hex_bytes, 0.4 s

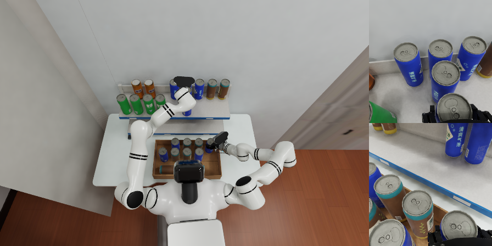R 179 1191 551, -38 77 52, 81 0 58, 56. L 14 882 674, 5 82 57, 100 0 -9, 61. Camera 1319, 0 86 51, 100 0 0

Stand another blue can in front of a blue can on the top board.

9277FD6828048017FFC3B7F97FC6FF8007F27FE001
